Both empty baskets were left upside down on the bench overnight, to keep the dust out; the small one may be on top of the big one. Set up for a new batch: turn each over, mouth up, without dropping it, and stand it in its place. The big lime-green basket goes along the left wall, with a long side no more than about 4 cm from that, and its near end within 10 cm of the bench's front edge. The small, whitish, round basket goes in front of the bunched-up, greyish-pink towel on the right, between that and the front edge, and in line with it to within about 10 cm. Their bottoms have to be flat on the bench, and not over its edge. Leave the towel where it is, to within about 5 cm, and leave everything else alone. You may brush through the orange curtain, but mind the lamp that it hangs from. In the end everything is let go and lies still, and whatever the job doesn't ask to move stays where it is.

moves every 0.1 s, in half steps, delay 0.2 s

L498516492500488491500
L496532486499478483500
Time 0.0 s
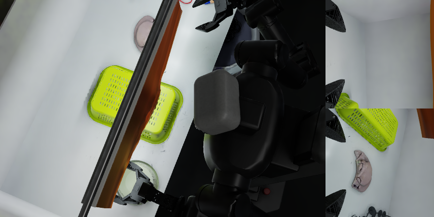C577 R533868430420559489491506599093e626845366 L454865279413527541543502590092e592840225

L495534489501474479500e478520510
L494530492501474479500e469524505
L494532492499478478500
L494530492500476480500
L492530488501474482500e467534542
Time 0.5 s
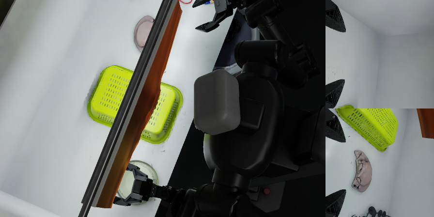C577 R533868430420559489491506599093e626845366 L454875275412543522523498597092e588844229

L492532493502474481500e459532539
L490534489500476480500
L491532491500474480500
L491532486500474480500e442528518
L491530486501478482500e445522506
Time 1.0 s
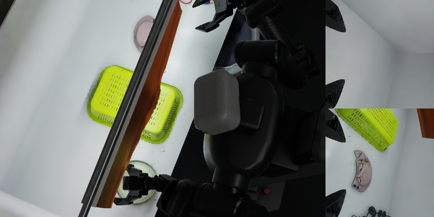C577 R533868430420559489491506599093e626845366 L453884271419559501499497600092e580852240

L490520487499484487500
L491516491498488492500
L496516495500488491500e475508503
L497516495500490491500e474508497
L495512494499492494500
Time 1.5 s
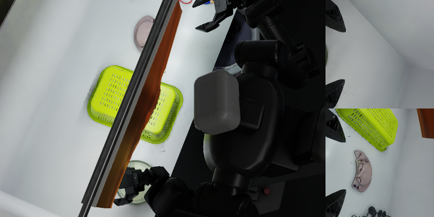C577 R533868430420559489491506599093e626845366 L452891268429569488482498598092e570857244

L497510493499492494500
L498512496501492493500
L496512495499490494500e476504487
L497508497500494496500e482502484
L496504502
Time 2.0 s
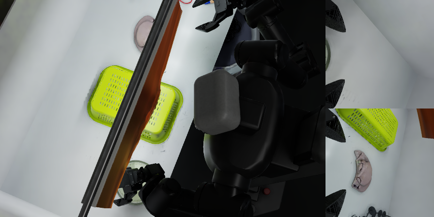C577 R533868430420559489491506599093e626845366 L452894267435574483474500597092e565858245

hold
hold
hold
L504528500502500490500
L508556503504500480500
L512568503507500477500e473504488
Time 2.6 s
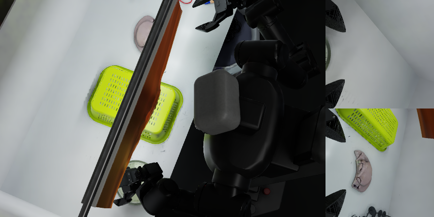C577 R533868430420559489491506599093e626845366 L452896267437576482473500596092e562859244

L516566506507500477500e471502476
L533550505501500484500
L549532515502500490500
L567518522502502495500e542488467
L575510523e550482455
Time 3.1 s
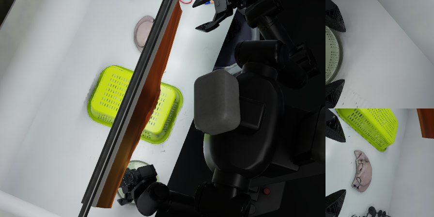C577 R533868430420559489491506599093e626845366 L457909268450585486473500596092e559859242

L560506514
L561506518
L566502518e539478464
L555504519e520482458
L544504515
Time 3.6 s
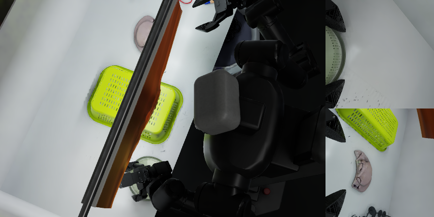C577 R533868430420559489491506599093e626845366 L471911272451586486473500596092e570856236

L543502513
L544504515e518486476
L539502513e508488474
L530502508
L526502508
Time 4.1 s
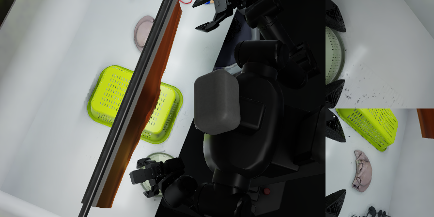C577 R533868430420559489491506599093e626845366 L481911275451586487474500596092e575852229

L511482504499504503500
L499464503500506509500
L483432497498512519500e493484457
L476410496496518524500e491480447
L466410507497524526500
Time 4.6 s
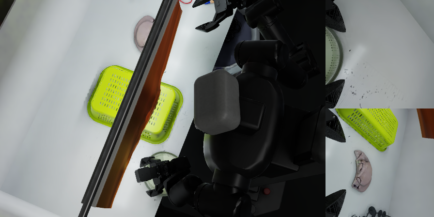C577 R533868430420559489491506599093e626845366 L483906276447584488477500597092e576850225

L462422518498528525500
L456444529501530522500
L451456542504530518500e462502480
L467474529501520511500e475506494
L464474528503518512500
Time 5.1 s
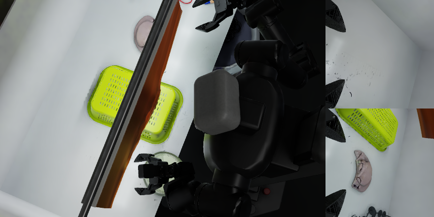C577 R533868430420559489491506599093e626845366 L474888281430571502501498600092e570846213

L458472542504526514500
L464478528501520511500
L465476529502520510500
L458472542504528514500
L464476528501520513500
